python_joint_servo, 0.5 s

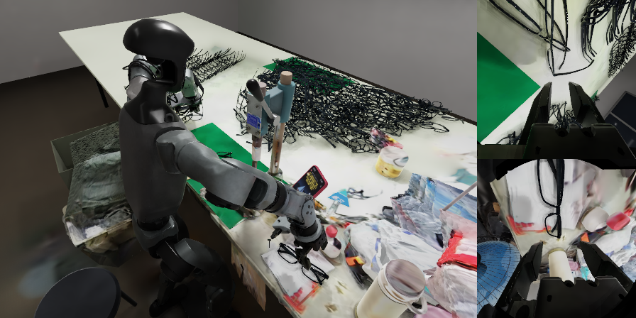R joints 74 -102 -48 -7 -7 2 37, 181 -401 78, 21 -29 -93, 97 18 17, 59. L joints -114 86 -129 2 94 -47 -18, 285 377 80, 36 49 -79, 34 72 60, 26. Camera -157 -570 665, 43 62 -65, 82 -57 0
right.servo_j([1.291, -1.787, -0.834, -0.118, -0.117, 0.026, 0.638])
right.gripper.move(0.059)
left.servo_j([-1.986, 1.498, -2.252, 0.031, 1.646, -0.820, -0.309])
left.gripper.move(0.026)

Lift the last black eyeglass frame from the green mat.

right.gripper.move(0.060)
left.servo_j([-1.923, 1.510, -2.062, -0.223, 1.390, -0.873, -0.406])
left.gripper.move(0.027)
